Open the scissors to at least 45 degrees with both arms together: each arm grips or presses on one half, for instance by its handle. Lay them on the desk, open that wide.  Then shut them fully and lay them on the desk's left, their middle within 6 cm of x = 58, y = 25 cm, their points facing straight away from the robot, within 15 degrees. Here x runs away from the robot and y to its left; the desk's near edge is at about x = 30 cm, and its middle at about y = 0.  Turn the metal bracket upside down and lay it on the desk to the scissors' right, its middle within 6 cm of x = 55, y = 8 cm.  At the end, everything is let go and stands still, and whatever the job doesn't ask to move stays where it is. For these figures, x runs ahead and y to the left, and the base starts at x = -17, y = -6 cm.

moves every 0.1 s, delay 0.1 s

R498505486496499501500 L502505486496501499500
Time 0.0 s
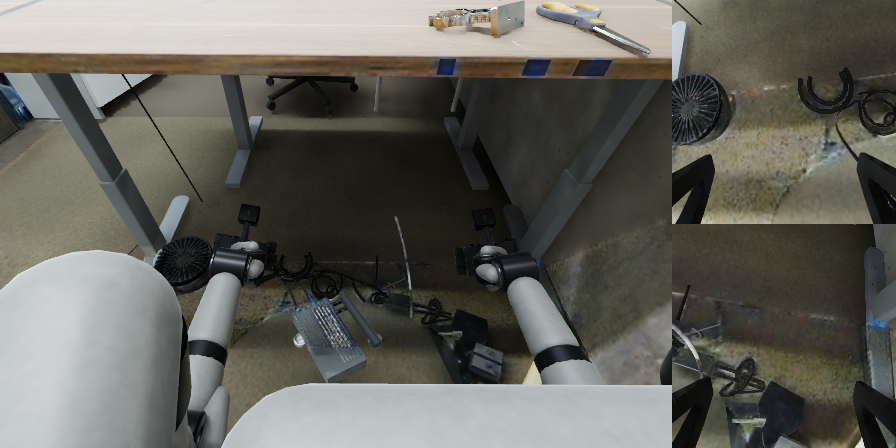C546 R591662380516568572597477500089e578606264 L449660383489567573598521496089e457606266

R495510472492498501500 L504510473492502499500
R493513466491497502500 L505515465490503499500
R493516463490497502500 L508517464490503498500
R491515464490496502500 L508515465491503498500
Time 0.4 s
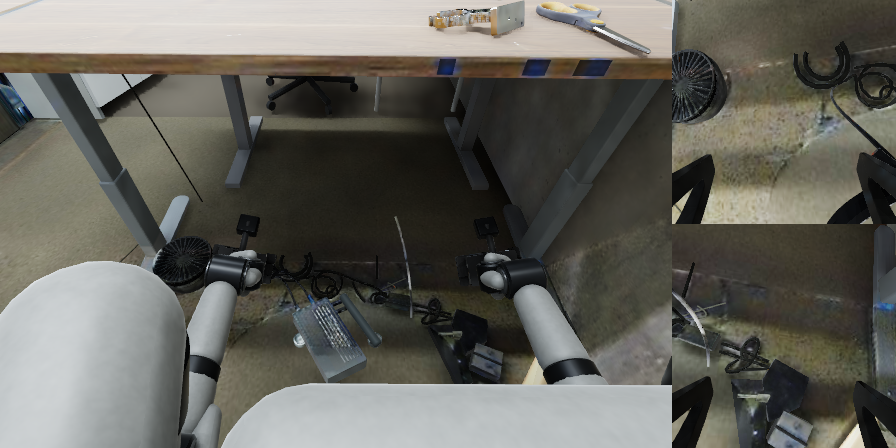C546 R590665369514575565598479504089e580607258 L449664371490575565598520492089e455607260

R491513466490496502500 L507514467491504498500
R491513465490496502500 L507515466490504498500
R491513464490496502500 L507515465490503498500
R491514465490497502500 L508513467491503498500
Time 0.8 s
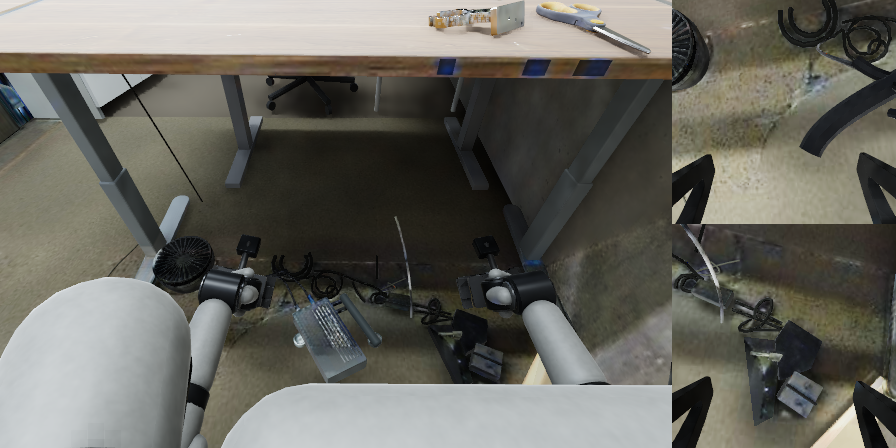C546 R588670356509583555598482510089e583607251 L451669358493583555598517487089e452608252

R491514464490497502500e503501482 L508514466490503497500
R490513464490496503500 L508514465490504497500
R492512465491497502500 L507514466491503498500
R494512465490497501500 L507514465490503498500
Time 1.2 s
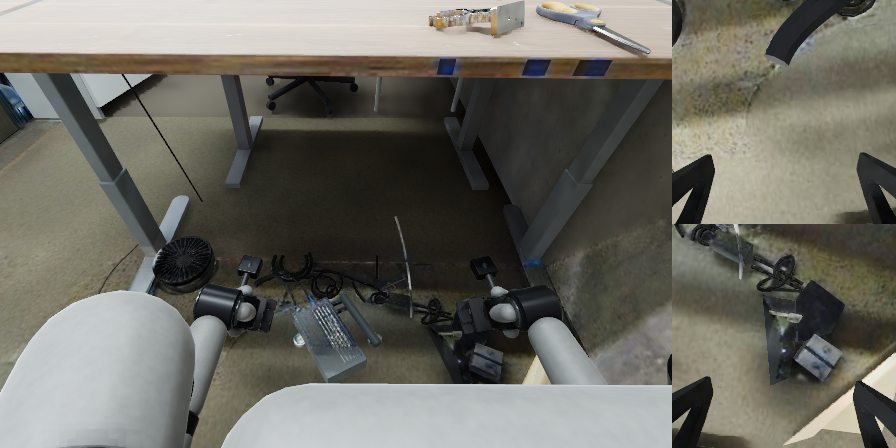C546 R585675343505590544598487515089e584608245 L452675344496590544597513482089e449607246

R491512464490497502500 L508514465490503498500
R491512465490496502500 L507513467491503498500
R490513464490496503500 L508514466490503497500
R491513463490497503500 L509514464490503497500
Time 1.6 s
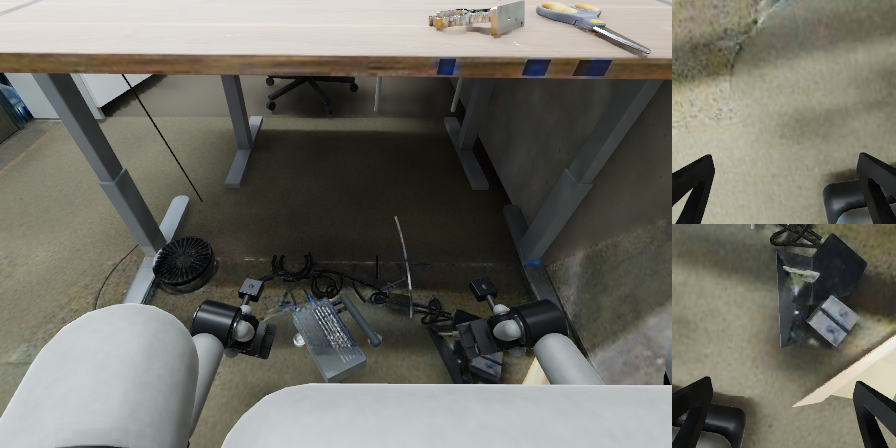C546 R583680330502595532598491520089e586607239 L454680330499595531597508477089e447607240

R492512464490497502500 L507512466491503498500
R491512465491497502500 L507513466491503498500
R491510469492497503500 L507512469491503498500
R492508473492497503500 L507510474492503498500
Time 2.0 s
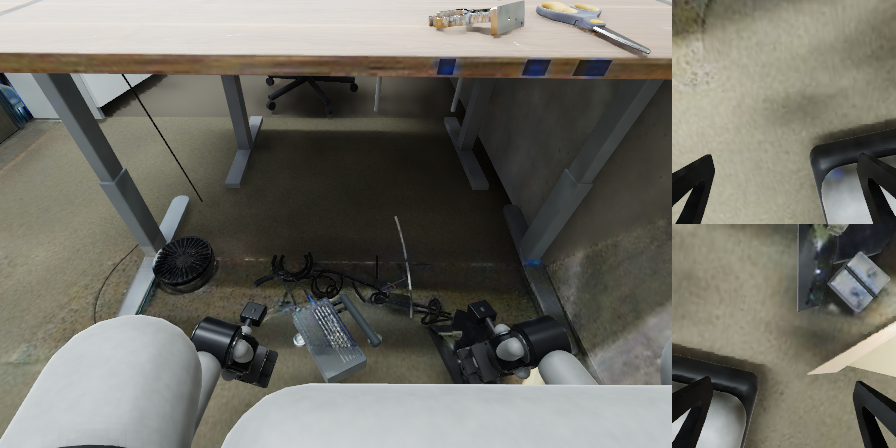C546 R581685317499598520597496523089e588606235 L455685317501598519596504474089e446606236

R493506478493497502500 L506507481494502498500
R494504485496498501500 L504504487496501498500
R494490486496497501500 L504490489496503499500
R494477485495495500500 L504478488496505500500
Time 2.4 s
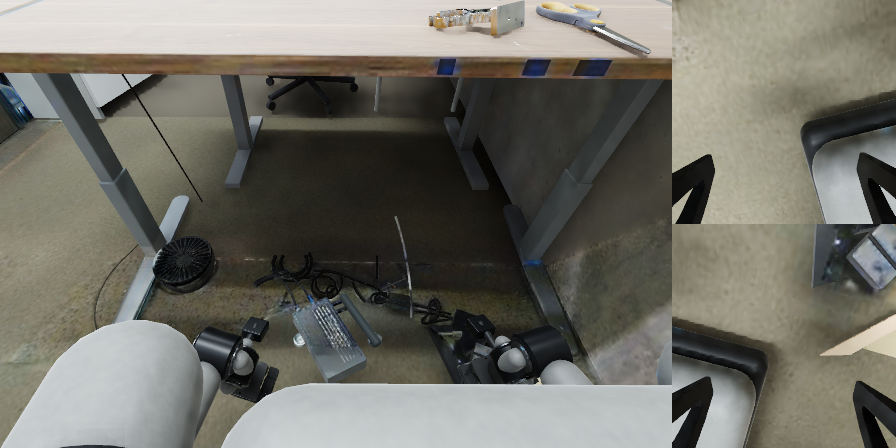C546 R580686310497599513597499526089e590605233 L457685310502599512596501471089e444605234

R496482491497496500500 L503483494498504500500
R499494496 L501495498
R499500496 L500502498
R498500496
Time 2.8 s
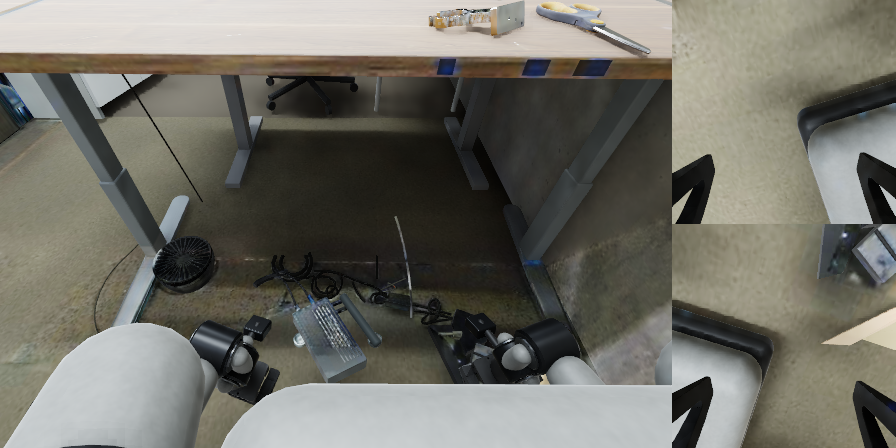C546 R579681309497599512596499529089e592604233 L457681309502599511595502468089e442603233

R498501497
R498501497
R498500498
hold
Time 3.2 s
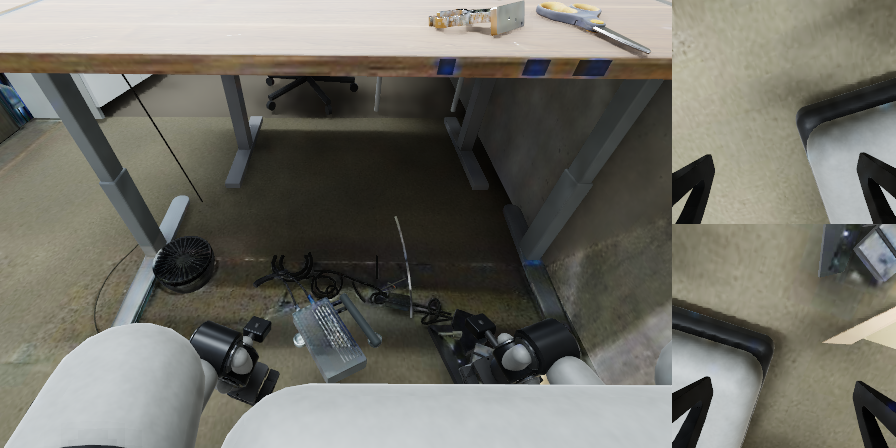C546 R579681309497599511596500529089e592603232 L458681308503599510595501468089e442603233

hold
R500493499e500492499 L500492500e500493500
R500486499e500485499 L500485500e500486500
R500480500e500480500 L500480501e500480500
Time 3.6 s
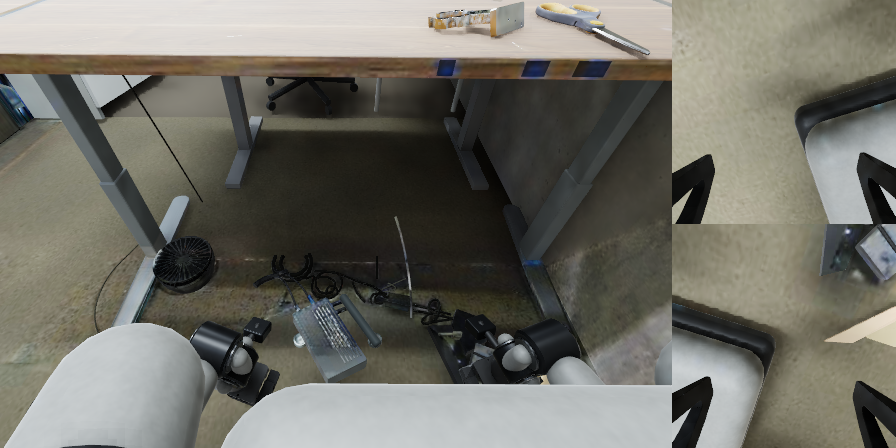C546 R578680308497599510596500529089e592602232 L458680308503599510595500468089e442602233

R500477501e500478500 L500478501e500478500
R501477501e500478500 L499477501e500478500
R501477501e500477500 L499477501e500478500
R501477501e500477500 L500477501e500478500
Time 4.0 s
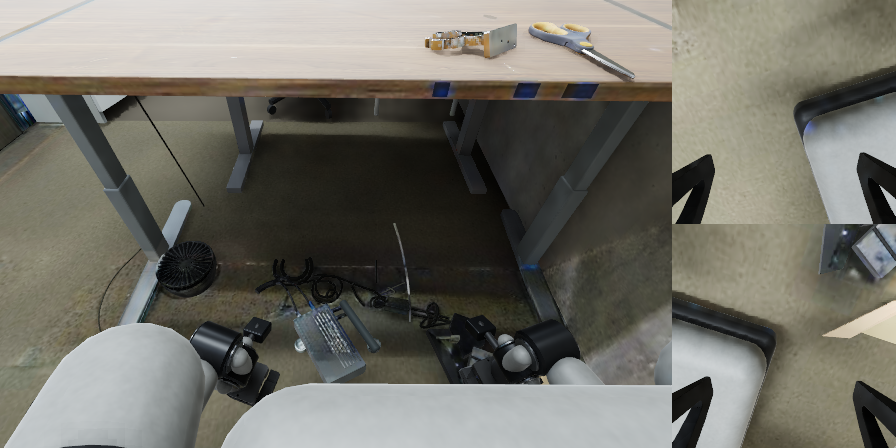C546 R575678308497599510596500529089e589600232 L454678307503599510595500468089e438600232

R501477501e500477500 L500477501e500478500
R500477501e500477500 L499477501e500478500
R500477501e500477500 L500477501e500478500
R501477501e500477500 L500477501e500478500
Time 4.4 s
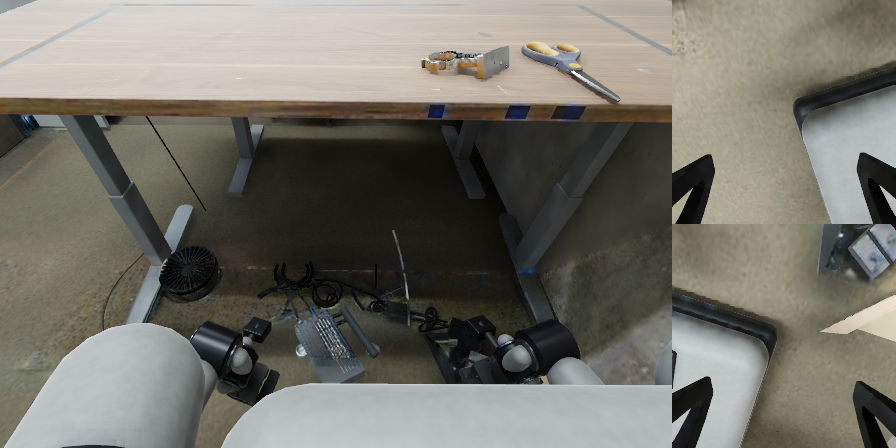C545 R575677312496599510596501530089e589600237 L455678311503599510595500468089e439599237

R501477501e500477500 L499477501e500478500
R501477501e500477500 L499477501e500478500
R501477502e500478500 L500477501e500478500
R501477502e500478500 L500477501e500478500
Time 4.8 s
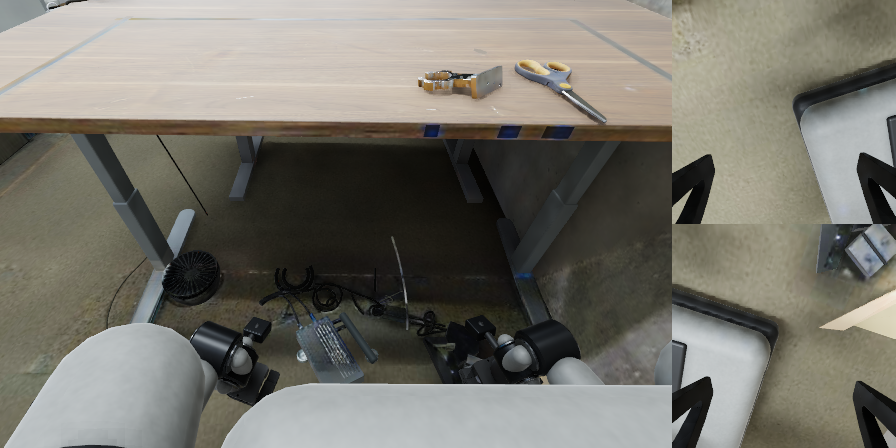C546 R580681311496599510595501530089e594603235 L459681310503599510595500468089e444603235

R501477502e500477500 L500477501e500478500
R501477501e500477500 L500477501e500478500
R501476502e500477500 L499477501e500478500
R501477502e500477500 L499477501e500478500
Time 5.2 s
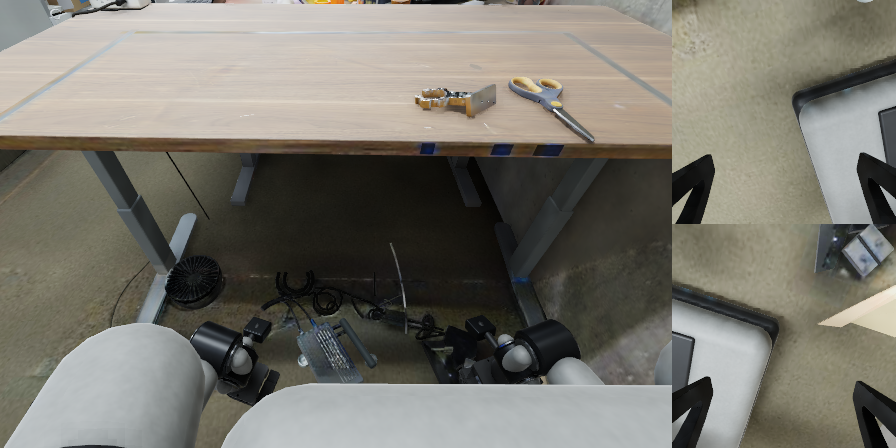C545 R578675310496599510595501530089e592597235 L457675310503599510595500468089e441597235

R501477501e500477500 L500477501e500478500
R501477501e500477500 L500477501e500478500
R501477502e500477500 L500477501e500478500
R501477502e500478500 L500477501e500478500
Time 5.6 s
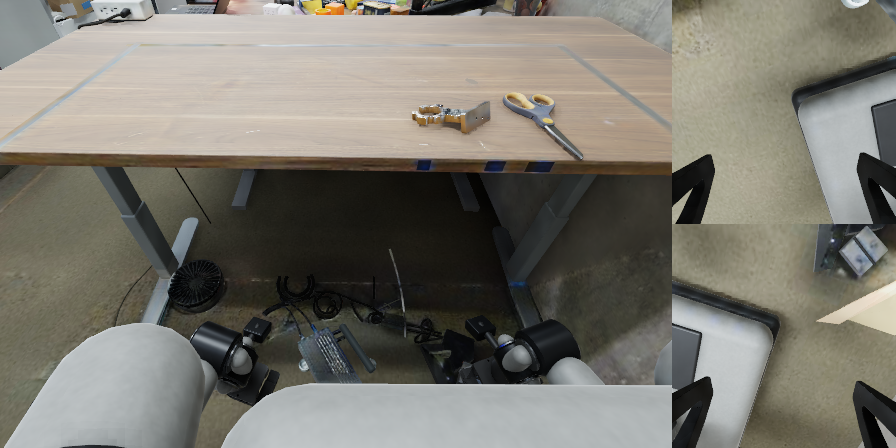C546 R577677308496599510596501529089e591600232 L457678308503599510595500468089e441600233

R501476502e500478500 L499477501e500478500
R501477502e500477500 L499476501e500478500
R501477501e500477500 L499476501e500477500
R501476502e500477500 L500477501e500477500
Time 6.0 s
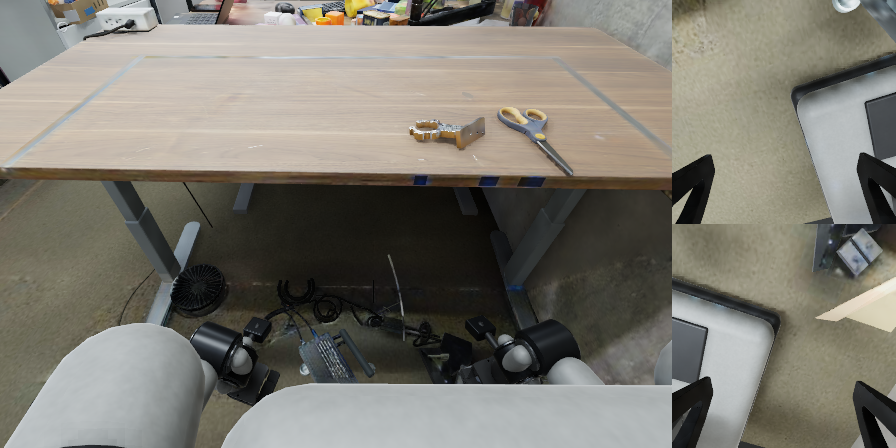C546 R575682307496599510596501529089e588604231 L454682307503599510594500467089e438604233

R501476502e500477500 L500477501e500478500
R501477502e500478500 L499477501e500478500
R501477502e500478500 L499477501e500478500
R501477502e500477500 L500477501e500478500
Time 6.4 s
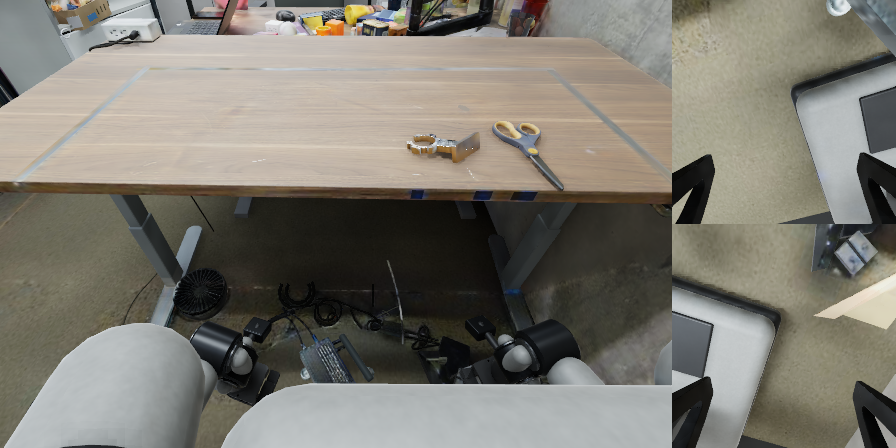C546 R578679312496599510595501530089e592601237 L458679311503599510595500468089e442601237

R501477501e500477500 L499476501e500477500
R501477501e500477500 L499476501e500477500
R501476502e500477500 L499477501e500478500
R500476502e500478500 L500477501e500478500
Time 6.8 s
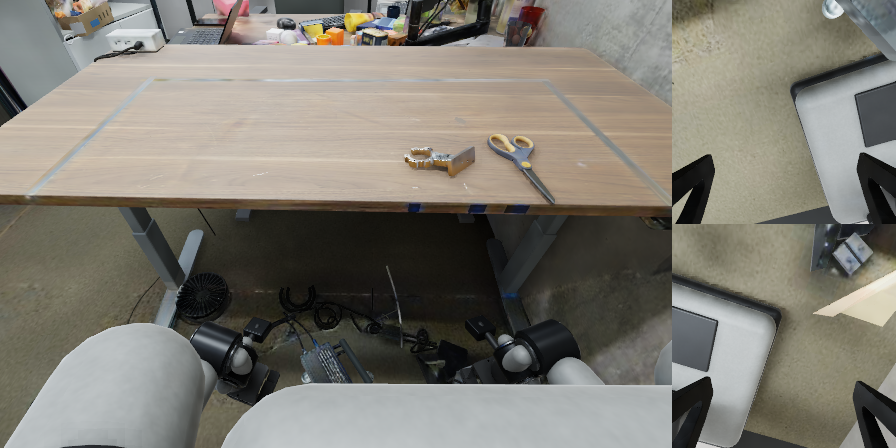C546 R575677310496599510595501531089e591599234 L455677307503599510595500470089e440599232

R501477502e500478500 L500477501e500478500
R501477502e500477500 L499477501e500478500
R501477502e500477500 L499477501e500478500
R501477502e500477500 L500476501e500478500
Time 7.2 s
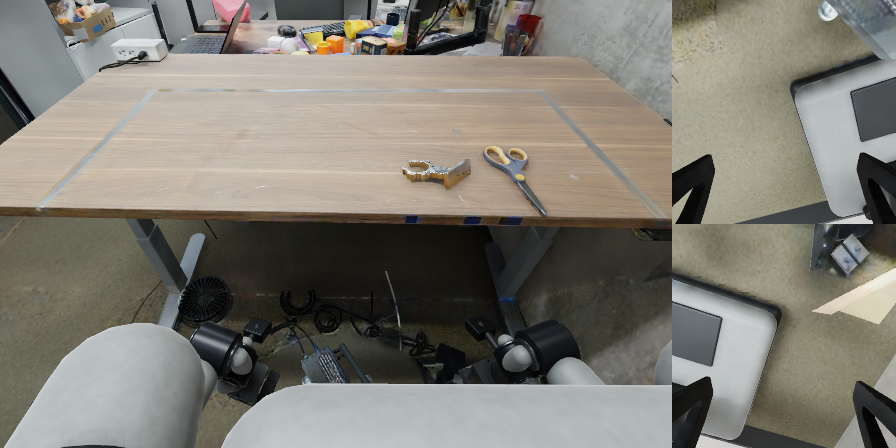C546 R576680309496599510596501529089e590602234 L456680309503599510595500468089e439602235

R501477502e500477500 L500477501e500478500
R500477502e500477500 L500477501e500478500
R501477501e500477500 L500477501e500478500
R500477501e500478499 L499476501e500478500
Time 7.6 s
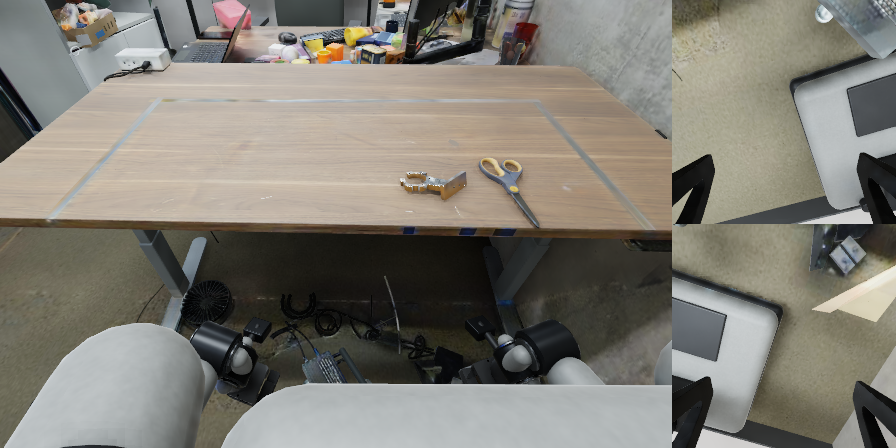C545 R574679312496599510595501530089e588602237 L453680311503599510595500469089e438601236

R501476502e500478500 L499476501e500478500
R501477502e500477500 L499477501e500478500
R501477502e500477500 L499477501e500477501
R501477502e500477500 L500477500e500477500
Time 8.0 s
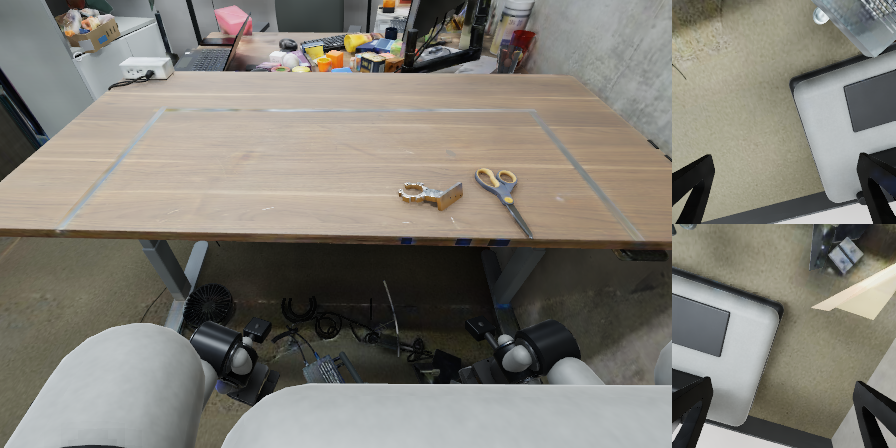C546 R577676308496599510596501529089e591599232 L457677309503599510594500467089e441598234

R501476502e500477500 L500477501e500478500
R501477502e500478500 L499477501e500478500
R501477502e500478500 L499477501e500478500
R501477502e500477500 L499476501e501478500
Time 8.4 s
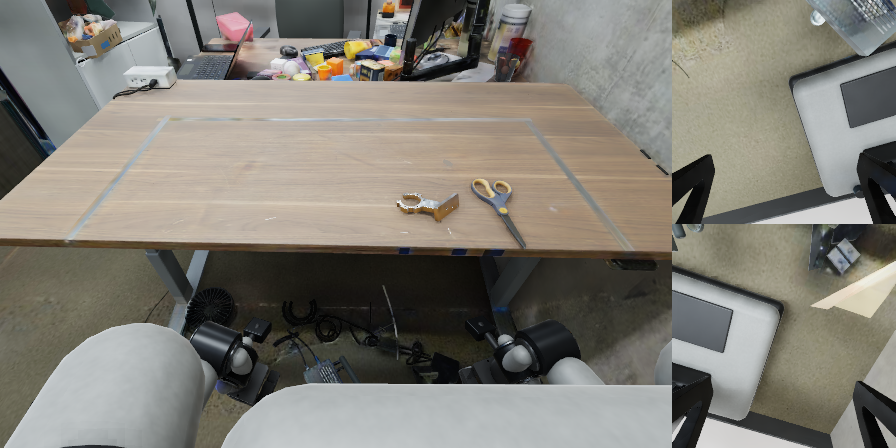C546 R576674312496599510596501530089e590596237 L456675312503599510595500468089e440596237

R501476502e500477500 L499476501e501478500
R501476502e500477500 L500477501e500478501
R501477502e500478500 L500477501e500478501
R501477502e500478500 L499477501e500478500
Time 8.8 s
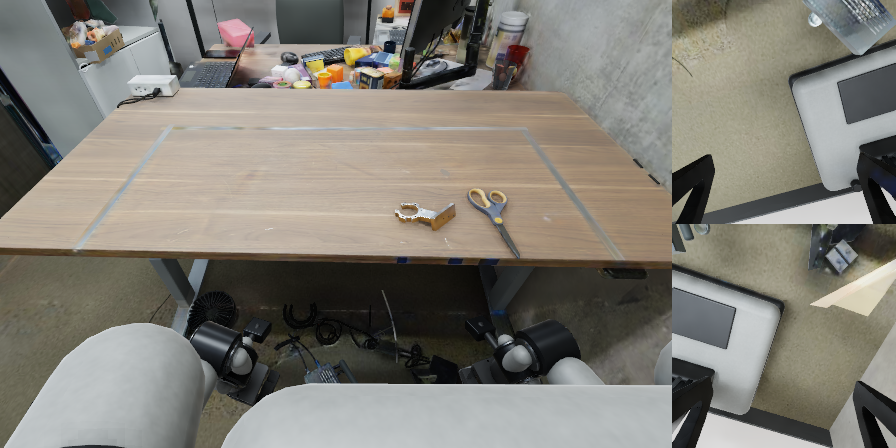C546 R577678308496599510595501531089e593600233 L457679306504599509595499469089e442600232

R501477502e500477500 L498477501e501478500
R502477502e500477500 L499476502e500477500
R501482502e500483500 L499482502e500483501
R501489502e500491500 L499489502e500491500
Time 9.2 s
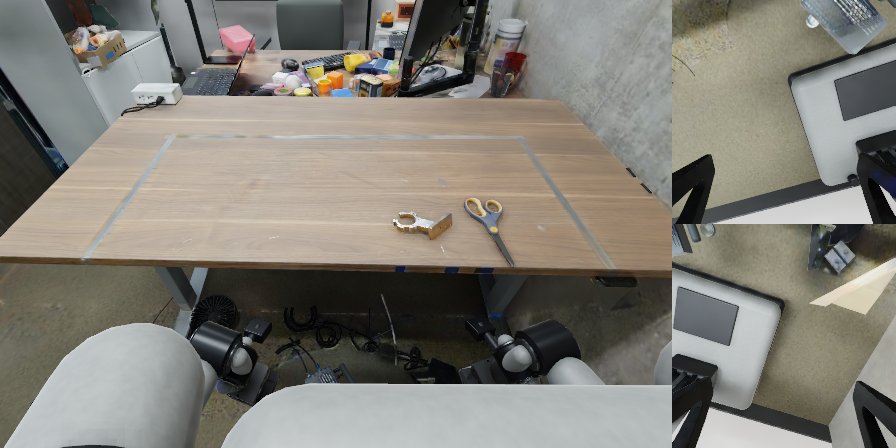C546 R576677306496599510596501529089e590600230 L457677306504599509595499468089e440600231

R502495502e500496500 L498495501e501496500
R502497502e500498500 L498497501e501498500
R501498502e499498500 L499498501e501498500
R501497502e500498500 L499498501e501498500
R502497502 L499498501
R502498502 L499498501
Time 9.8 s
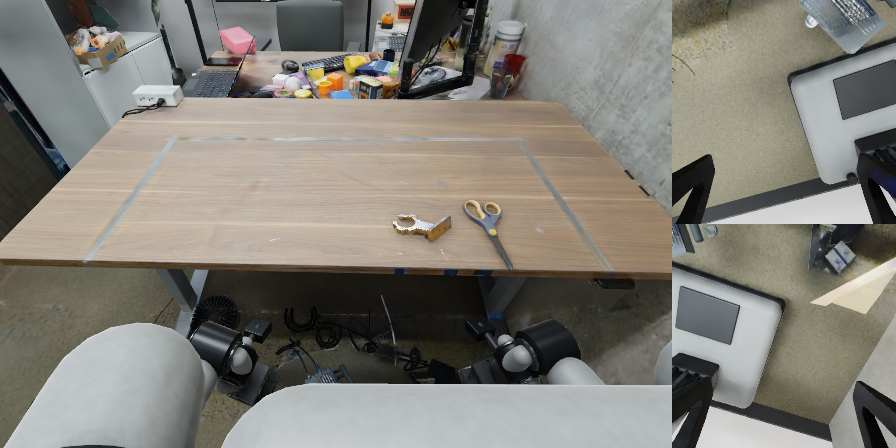C546 R579678308496599510596501529089e593601232 L459679308504600509595499468089e443600233

R501498501 L499498501
R501498501 L499498500
hold
R500498501
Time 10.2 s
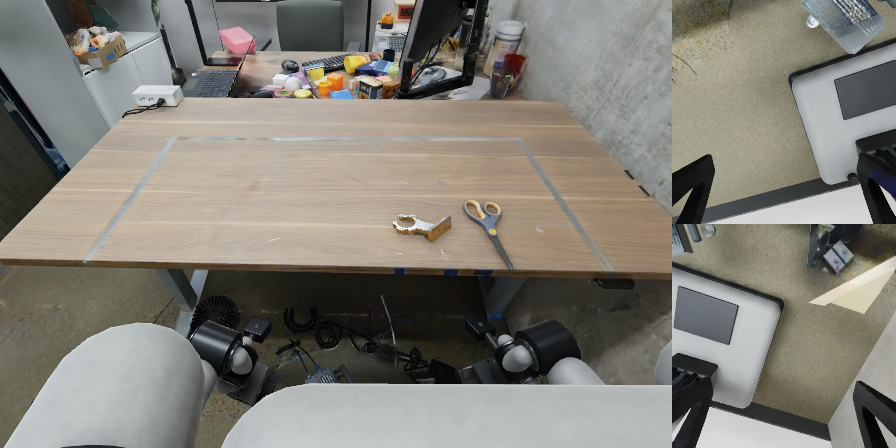C546 R579678308496599510596501529089e594600233 L459678308503599510595500467089e441600234

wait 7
R499493505499492499500 L501493506498507501500
R498488509497485497500 L502487511496515502500
R499483514496481497500 L502482516496520502500
R503482516497482496500 L497482515496519503500
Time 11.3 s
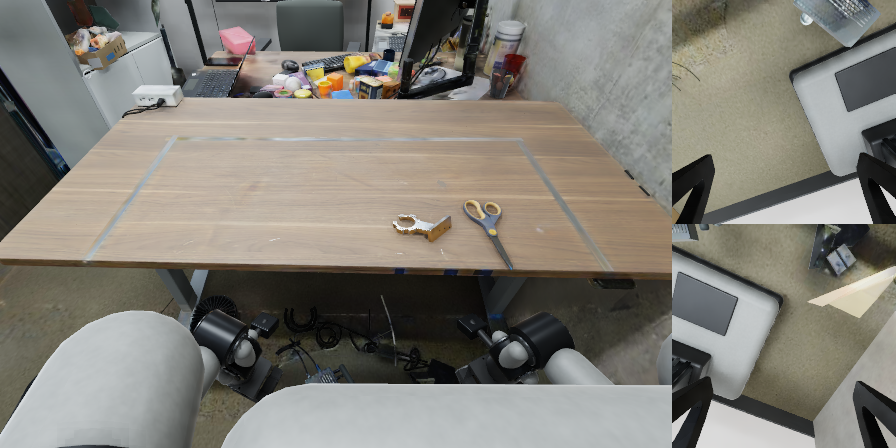C546 R576675310496600506589500545089e600595240 L461674311503600506588500452089e436595242

R506484515496482495500 L497483512496519504500
R504484514496482496500e524464541 L499483513496519504500
R506480515497482496500 L498479514496519504500
R507476517498482496500 L496475516496518504500e483455542
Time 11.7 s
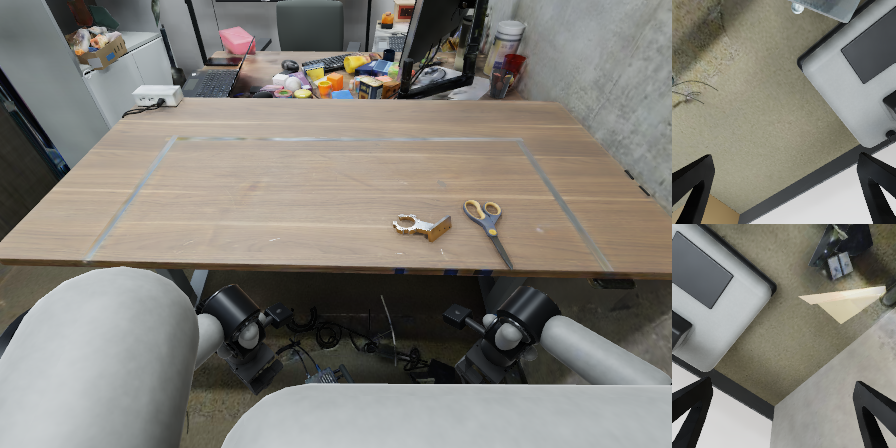C546 R576669314501600500574500567089e610583254 L461668315498600499571501430089e427582257

R507472516498482496500 L494467516496518504500e485449540
R508468515497483496500 L493460515496518505500
R512459515498483495500 L490449514497516507500
R514453514499482495500 L490442510497515507500
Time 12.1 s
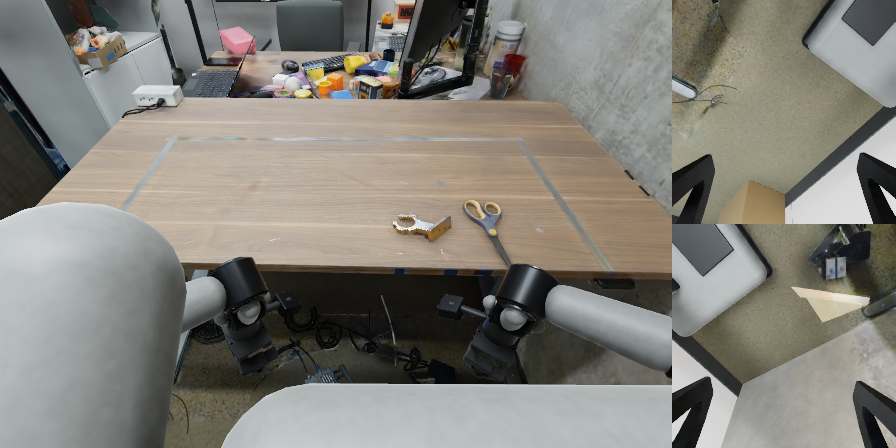C546 R578658317506600495554501584089e615565265 L460655319490599494551500414089e422563270

R515445511500483496500 L488438507497512507500
R515441508500485496500 L488438505497510507500
R517439507500486496500 L489438505498511507500
R517441505499485496500e503434492 L490438505498512507500
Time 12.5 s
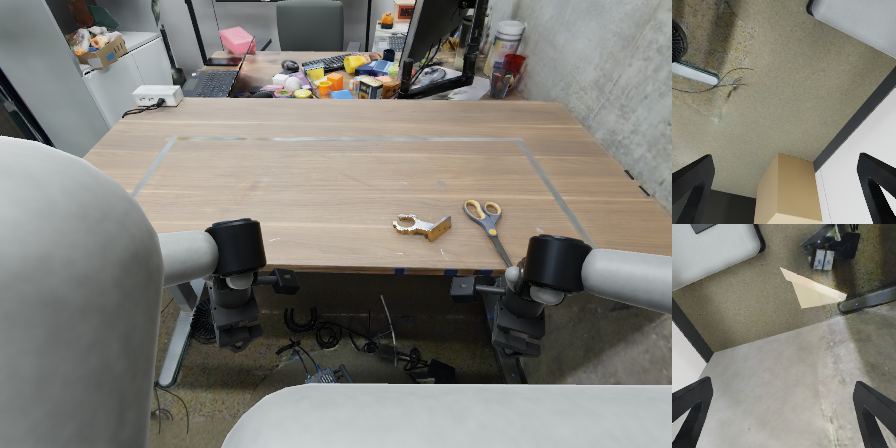C546 R582637319512599495533500594089e619543267 L457632320480598492536499407089e421540275

R515441512500485498500e501438487 L493443512499515504500e508435497
R514441519501485500500 L497447518500518501500e508441490
R511445533503486504500 L498454521501518500500
R507453536502486507500 L497461520501518499500
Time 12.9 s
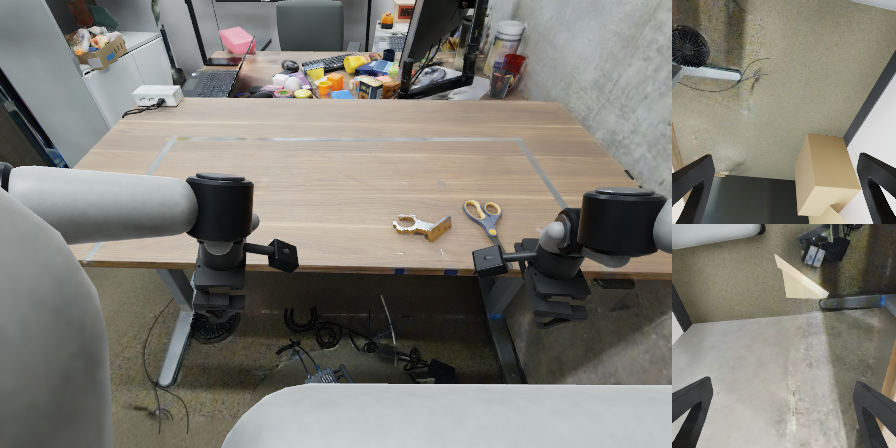C546 R586615325511599499510500599089e620524263 L457611326476597498511501401089e423520273

R506473523501493505500 L497479509499510500500
R505492504 L494494499
R502502495 L496502494
R501502496 L497502495
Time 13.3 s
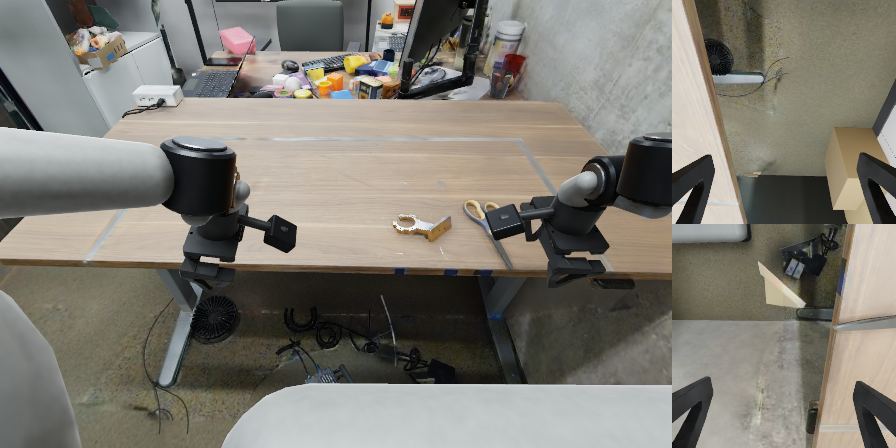C546 R587607332507600503504497600089e620519260 L456606329476597501502502400089e423514270

R501502497 L498502496
R501502497 L498502496
R500501497 L499501496
L499500498
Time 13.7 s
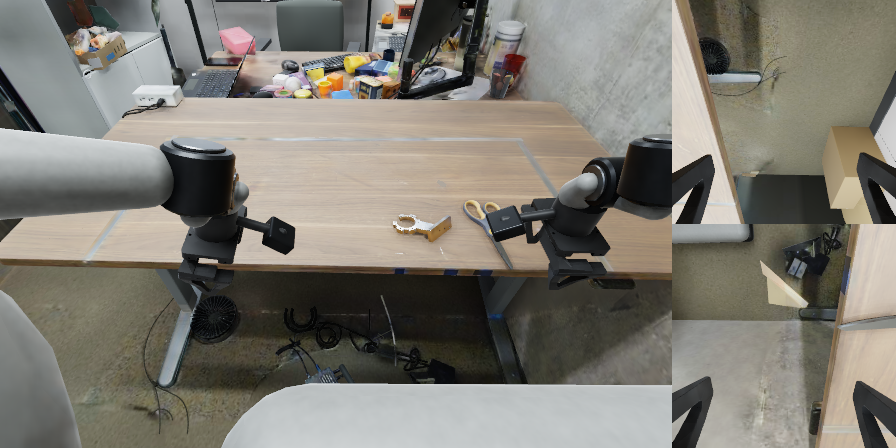C546 R588608332507600501504498600089e620519260 L456606329476597500502500400089e423514270

hold
B505501500
B509502500
B514503500
B517504500
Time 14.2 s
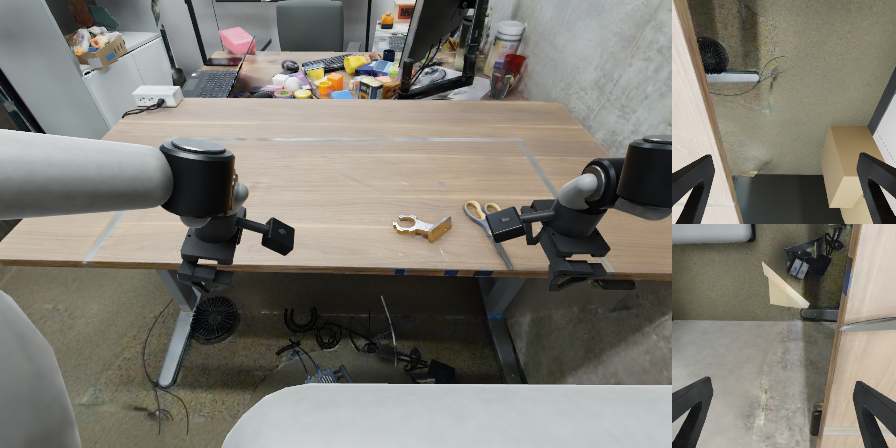C546 R587608332507600501504499600089e619519261 L455606329476597499502500400089e423514271

B519504500
B519504500
B519504500
B519505500
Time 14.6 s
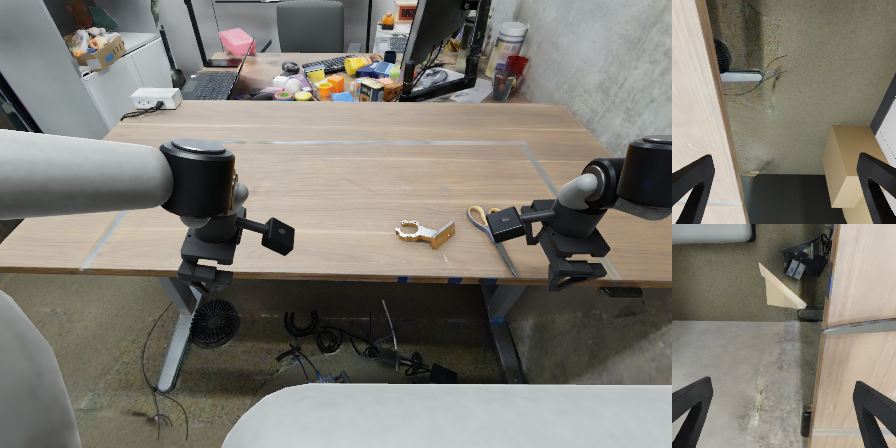C546 R581607338507600501502499600089e614518267 L449605332476597499505500400089e418513273

B519505500
B519505500
B519504500
B519504500
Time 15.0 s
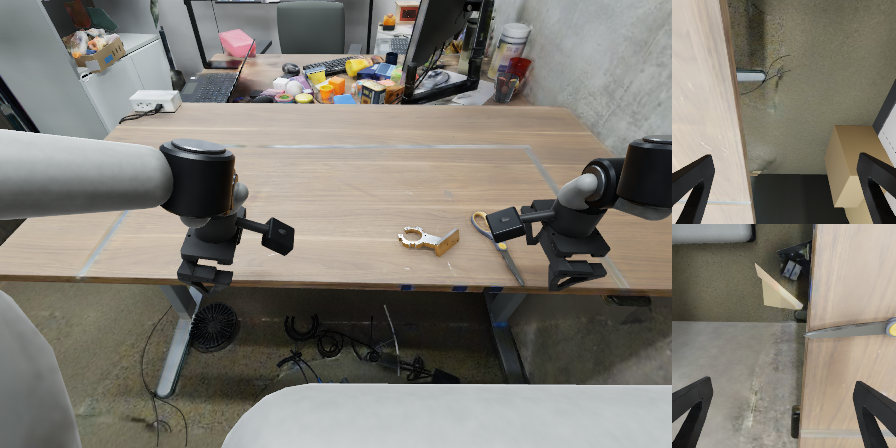C546 R584609334507600501504499600089e617520262 L452607330476597499503500400089e420515271

B518504500
B518505500
B518505500
B519505500
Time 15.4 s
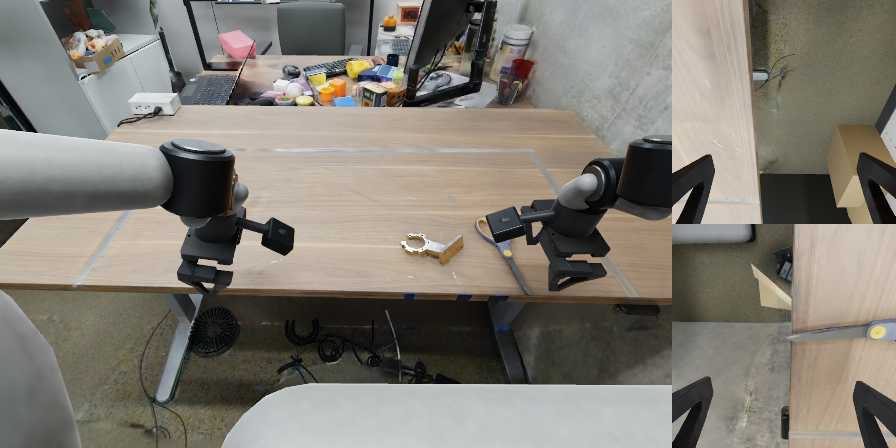C546 R584610335507600501504499600089e616521264 L452608331476597499503500400089e420516273

B519504500
B519504500
B519504500
B519504500
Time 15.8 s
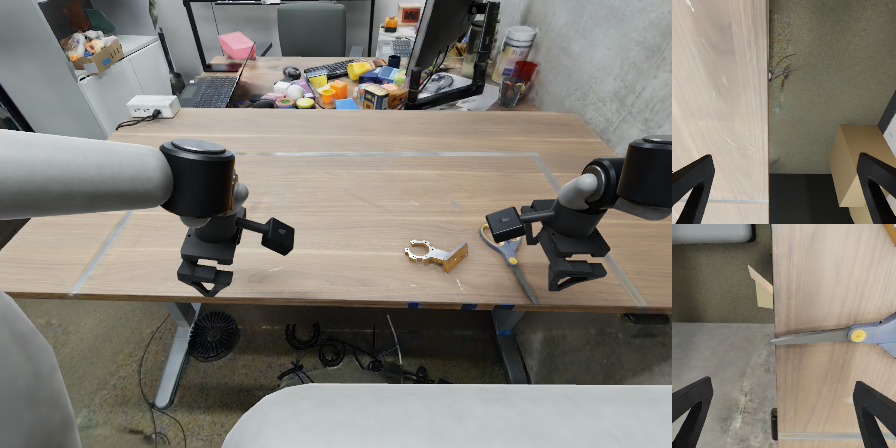C545 R585608335507600501503499600089e618519264 L453607331476597499504500400089e422515272

B519505500
B519505500
B519505500
B518504500
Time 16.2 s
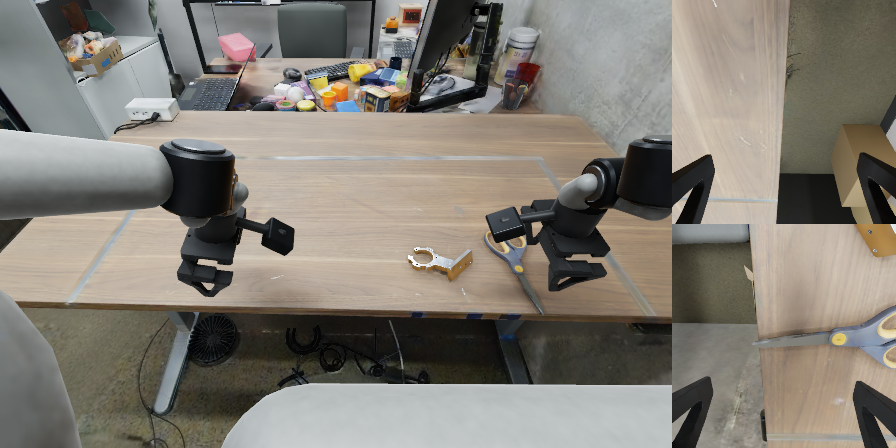C546 R587611333507600501504499600089e619522262 L455609330476597499503500400089e423517271

B518504500
B518504500
B519504500
B519505500
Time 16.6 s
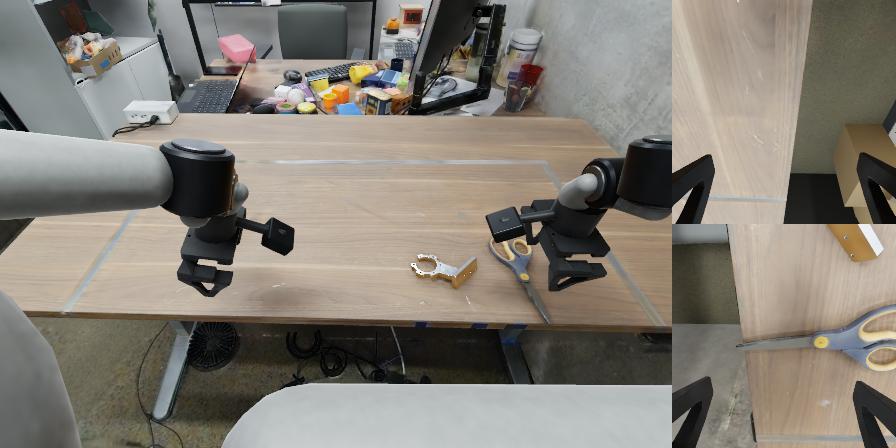C545 R584609335507600501502499600089e617520264 L452607329476597499504500400089e421515270

B519505500
B519505500
B519504500
B519504500
